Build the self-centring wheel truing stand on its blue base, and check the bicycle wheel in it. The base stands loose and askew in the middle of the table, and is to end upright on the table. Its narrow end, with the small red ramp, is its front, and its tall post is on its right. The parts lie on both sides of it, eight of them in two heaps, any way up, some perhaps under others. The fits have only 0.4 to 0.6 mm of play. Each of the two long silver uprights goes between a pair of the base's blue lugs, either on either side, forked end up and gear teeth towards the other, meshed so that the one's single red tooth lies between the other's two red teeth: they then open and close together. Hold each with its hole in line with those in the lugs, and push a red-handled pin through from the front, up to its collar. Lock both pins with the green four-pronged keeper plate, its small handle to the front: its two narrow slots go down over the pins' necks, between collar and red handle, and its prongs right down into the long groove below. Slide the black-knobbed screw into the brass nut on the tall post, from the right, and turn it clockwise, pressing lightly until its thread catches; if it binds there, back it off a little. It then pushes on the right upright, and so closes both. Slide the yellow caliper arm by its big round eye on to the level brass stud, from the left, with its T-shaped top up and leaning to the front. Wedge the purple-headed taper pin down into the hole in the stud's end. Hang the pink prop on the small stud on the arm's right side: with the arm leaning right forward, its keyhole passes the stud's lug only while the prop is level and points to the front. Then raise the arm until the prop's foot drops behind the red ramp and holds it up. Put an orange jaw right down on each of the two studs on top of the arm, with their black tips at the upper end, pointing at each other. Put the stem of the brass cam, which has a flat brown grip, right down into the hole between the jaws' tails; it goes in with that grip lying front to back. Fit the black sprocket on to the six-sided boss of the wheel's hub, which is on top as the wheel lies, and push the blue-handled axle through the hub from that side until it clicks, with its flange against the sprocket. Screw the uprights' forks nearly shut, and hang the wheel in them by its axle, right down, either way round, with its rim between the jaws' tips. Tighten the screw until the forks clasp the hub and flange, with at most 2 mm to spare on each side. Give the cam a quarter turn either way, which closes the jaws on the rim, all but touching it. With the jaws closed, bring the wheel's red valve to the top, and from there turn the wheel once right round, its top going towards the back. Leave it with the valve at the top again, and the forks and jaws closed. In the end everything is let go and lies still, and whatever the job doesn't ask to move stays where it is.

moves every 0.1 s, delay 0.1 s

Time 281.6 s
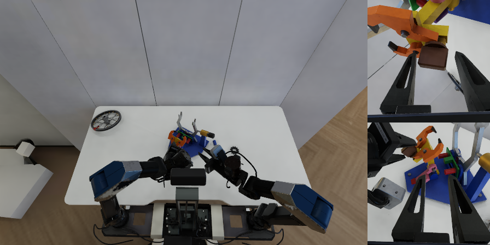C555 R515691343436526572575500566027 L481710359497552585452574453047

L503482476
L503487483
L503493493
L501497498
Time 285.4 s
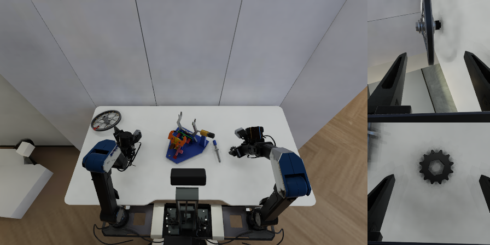C555 R567728364478587545590500544097 L403721390447530579513595473068

L486507507
L488506505500498500500
L490504505500497500500
L491503505
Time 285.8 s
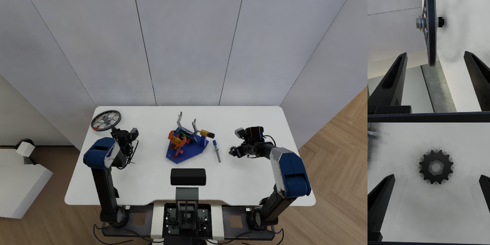C555 R567728364478587545590500544097 L399722392445529578513596474068

L491503504501498500500
L490503503
L492503503501498500500
L494502502
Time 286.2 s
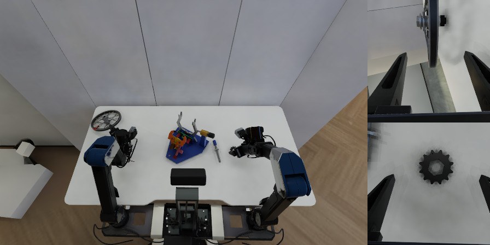C555 R567728364478587545590500544097 L397723394443528577514596475068

L497502501
L497501501
L498500500
L498501500
L498501500
L498501500
hold
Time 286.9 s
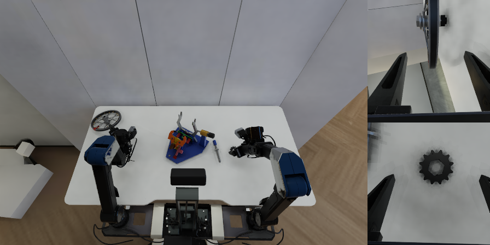C555 R567728364478587545590500544097 L396723394442528577514596476068

hold
hold
hold
L497502504500500500460
L493503509500501500460
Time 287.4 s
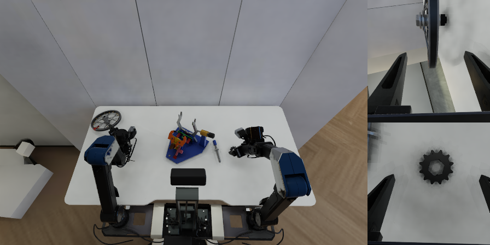C555 R567728364478587545590500544097 L396724394442528577514596476057

L491505512500501500471
L491505512500500500490
L492505512
L493505511
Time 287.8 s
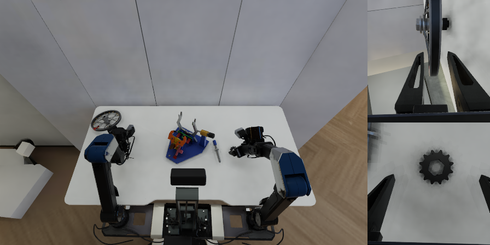C555 R567728364478587545590500544097 L393725399443527577514596476029

L492505510
L493505510
L495504507
L498503503
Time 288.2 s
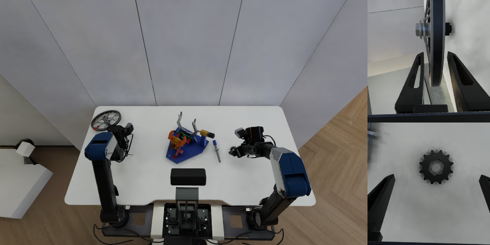C555 R567728364478587545590500544097 L390726402443527577514596476029

L500502501500500500471
L501500501500500500471
L501500501500500500483
L501500501500501500488
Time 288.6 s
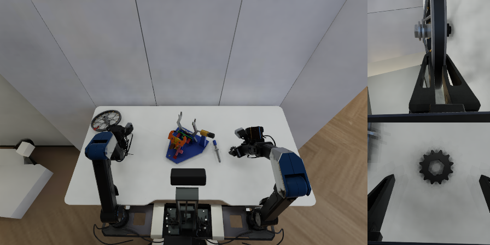C555 R567728364478587545590500544097 L390726403443527577514596476012

L501500500500500500488
L501500500500500500488
L501493500
L500486500
L500480500
L500474500
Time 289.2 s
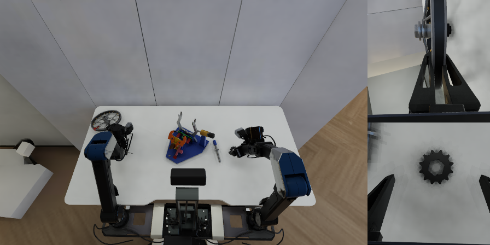C555 R567728364478587545590500544097 L390726402443530576514595473012

L500466500504500500490
L500461501505500500490
L500468502505500500490
L500478502505500500490
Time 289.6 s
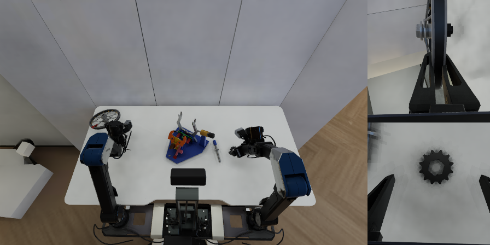C555 R567728364478587545590500544097 L390717402443530576514595473012

L500488501504500500490
L500492501
L500492501
L500492501
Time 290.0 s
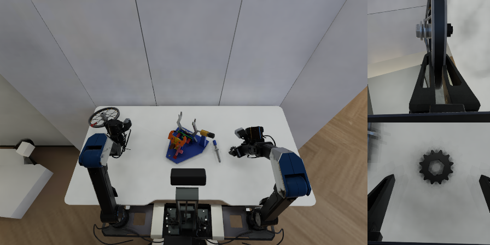C555 R567728364478587545590500544097 L390716402443529577514596474012

L500493501
L500495500
L500497500
hold
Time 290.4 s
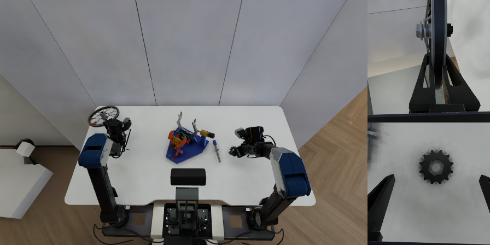C555 R567728364478587545590500544097 L390715403443528577514596476012

hold
hold
L509499489497508501490
L519499478495516501490
L522496469495518501490
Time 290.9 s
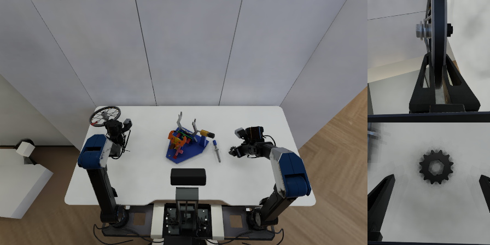C555 R567728364478587545590500544097 L394716399452531582510595470012

L520493468496518501490
L519492469497518501490
L519493468497518501490
L520494468496518501490
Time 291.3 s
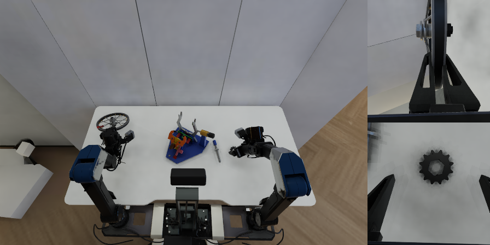C555 R567728364478587545590500544097 L403715388475536590500593463012

L520494469496518501490
L519493469496518501490
L519493469496518501490
L519493469497517501490
